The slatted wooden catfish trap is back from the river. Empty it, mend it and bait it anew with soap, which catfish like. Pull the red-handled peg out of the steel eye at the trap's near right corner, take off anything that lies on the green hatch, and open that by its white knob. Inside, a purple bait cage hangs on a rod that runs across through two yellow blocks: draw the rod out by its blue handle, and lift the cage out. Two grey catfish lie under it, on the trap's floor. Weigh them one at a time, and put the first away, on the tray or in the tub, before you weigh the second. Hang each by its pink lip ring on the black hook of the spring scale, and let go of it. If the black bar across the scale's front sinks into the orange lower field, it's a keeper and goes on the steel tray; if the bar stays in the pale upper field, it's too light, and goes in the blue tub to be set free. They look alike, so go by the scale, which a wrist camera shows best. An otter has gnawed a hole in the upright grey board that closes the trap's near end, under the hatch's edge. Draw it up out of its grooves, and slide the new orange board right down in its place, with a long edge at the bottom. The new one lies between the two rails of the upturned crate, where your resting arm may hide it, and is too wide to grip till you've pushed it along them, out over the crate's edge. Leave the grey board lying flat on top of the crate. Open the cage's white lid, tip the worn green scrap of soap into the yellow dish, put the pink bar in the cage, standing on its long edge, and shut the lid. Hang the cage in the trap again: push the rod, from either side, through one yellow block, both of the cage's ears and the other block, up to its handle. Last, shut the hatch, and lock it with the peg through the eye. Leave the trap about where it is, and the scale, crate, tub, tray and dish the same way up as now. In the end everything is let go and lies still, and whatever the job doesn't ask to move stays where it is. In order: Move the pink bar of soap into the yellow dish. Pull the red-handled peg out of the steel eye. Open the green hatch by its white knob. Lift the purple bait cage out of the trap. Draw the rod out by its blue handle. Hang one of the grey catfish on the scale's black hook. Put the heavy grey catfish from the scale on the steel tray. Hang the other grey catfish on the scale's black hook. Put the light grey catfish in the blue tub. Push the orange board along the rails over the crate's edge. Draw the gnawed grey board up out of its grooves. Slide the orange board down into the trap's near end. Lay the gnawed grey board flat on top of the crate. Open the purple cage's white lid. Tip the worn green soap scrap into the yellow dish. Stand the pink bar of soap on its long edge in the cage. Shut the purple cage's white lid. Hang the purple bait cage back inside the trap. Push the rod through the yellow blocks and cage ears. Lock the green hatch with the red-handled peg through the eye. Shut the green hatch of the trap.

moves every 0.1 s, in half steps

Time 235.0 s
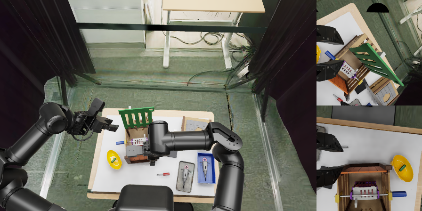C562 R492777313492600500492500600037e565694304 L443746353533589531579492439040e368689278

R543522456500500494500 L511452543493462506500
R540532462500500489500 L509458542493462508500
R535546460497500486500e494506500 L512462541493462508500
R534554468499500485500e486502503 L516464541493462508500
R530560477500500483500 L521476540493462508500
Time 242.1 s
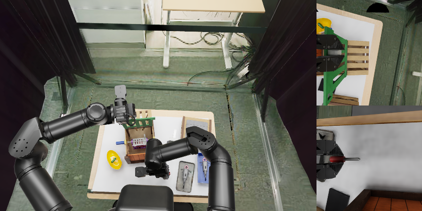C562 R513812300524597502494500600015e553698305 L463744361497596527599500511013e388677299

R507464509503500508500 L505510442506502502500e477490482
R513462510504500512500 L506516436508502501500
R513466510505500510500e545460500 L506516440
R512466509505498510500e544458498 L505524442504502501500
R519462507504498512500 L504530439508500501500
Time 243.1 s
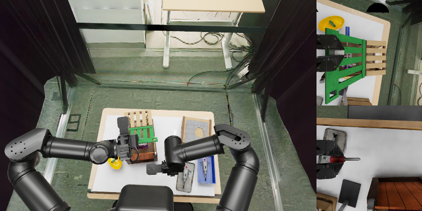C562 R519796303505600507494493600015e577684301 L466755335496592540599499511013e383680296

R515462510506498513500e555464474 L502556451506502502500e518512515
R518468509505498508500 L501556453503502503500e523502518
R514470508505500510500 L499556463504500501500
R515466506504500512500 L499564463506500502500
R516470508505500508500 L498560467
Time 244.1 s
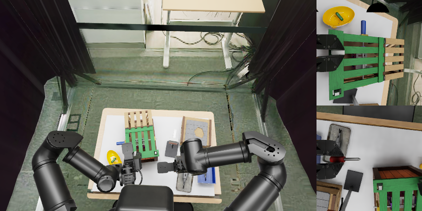C562 R525783306492598516493484598015e595675291 L468780321495587550599499510015e397692305

R492496516507500494500 L493518497499500504527e523488513
R489498517508500495500 L495504502499500502520e525474514
R488498515507500494500 L495500502502500501507
R489498513507500494500 L495500502
R487498516507498494500 Le518482509
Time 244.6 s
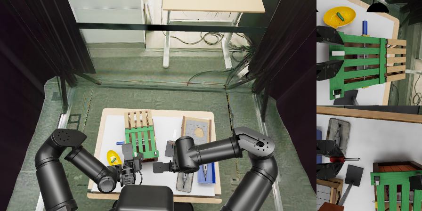C562 R522783309497598521493478597015e588675295 L468781321495587550599499511038e400690306

R489500513504498495500 L492476488e514462508
R489498513506500496500 L485446479
R492498510506500496500 L485444479
R492498510 L465458495
R494498510503500497500 L443466508e437434463
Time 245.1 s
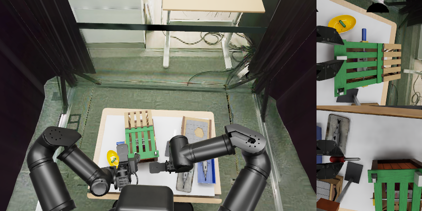C562 R520783312501597525492475596015e582676299 L462771318496587549599499511038e396679304

R493498512506500496500 L430468514e424428447
R493500506e479488509 L454476512
R495500507e482486508 L456476513497502501500
R498498512504500495500 L447470516493506502500
R495498513506500496500 L438458527496504500500
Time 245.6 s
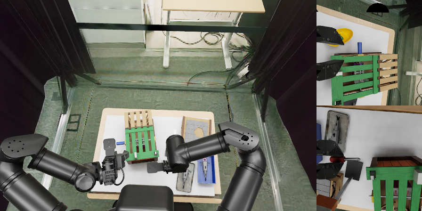C562 R519783313503596528491472596015e578674301 L450765319496589546600501508038e379666290

R495498507 L461468523
R498500506501500496500 L459470527498504499500e435512413
R495500509504500495500 L448468523491508501500e423532389
R494500510504500495500 L441456537494506500500
R498500506 L460466532
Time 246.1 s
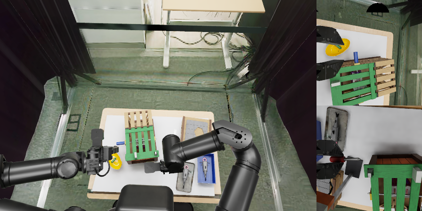C562 R517783315506595531490470595015e573674303 L438756325499591540600501501038e362668264

R498500506503500497500 L466472527498502499500e474548456
R498500506 L466478517492506499500e477560461
R497500503 L466474526
R499500504501500498500 L470478523498502499500
R499500504e486490503 L478486513
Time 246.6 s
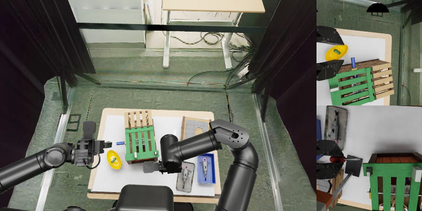C562 R517783316507594532490469594015e571674304 L431751328501593536600500497038e358677257

R499500504503500499500e489488502 L480488514498502499500
R500498506 L484492509
R500498504 L485490511497500501500
R500498504 L489494506
R497498507503500497500 L491496507e498520499
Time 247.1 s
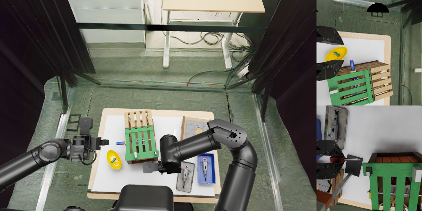C562 R516783317508594533490468594015e569672304 L428749330501594535600501496038e358677256

R493498512507498494500 L495500502e497526497
R492498510504498495500 L498504499
R498500506 L496504499
L496504499
L498504499
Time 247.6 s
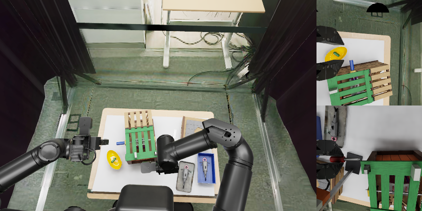C562 R515783318510593535488466593015e565672305 L428748330501594535600500496038e357680256

L497502501
L497502501
hold
L498504499
L496504499
L497502501
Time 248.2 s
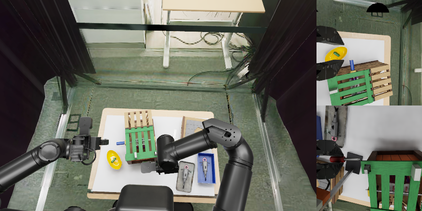C562 R515783318510593535488466593015e565672305 L428749330501594534600500496038e357680256

hold
hold
hold
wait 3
R496500511
R495502519
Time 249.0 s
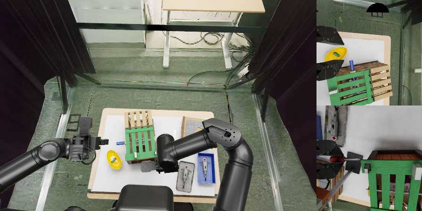C562 R515783320511593535488466593015e565672305 L428749330501594534600500496038e357680256

R491502522
R493502517
R494502510
R495502509
R494504510
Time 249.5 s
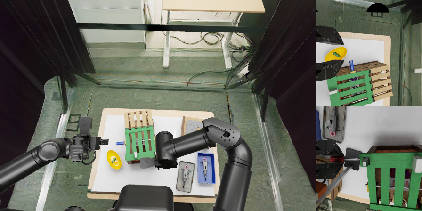C562 R514784324511593535488466593015e564672305 L427749330501594534600501496038e357680256

R495504513
R496504509
R497502503
hold
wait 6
R492500499
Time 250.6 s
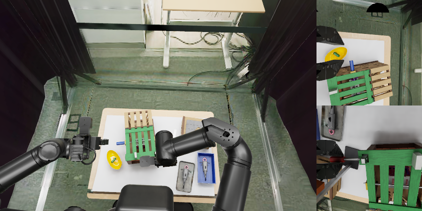C562 R514784325510593535488466593015e564673305 L427749330501594534600501496038e357680256

R486502499
R482502497
R482500497
R477500498
R474502496
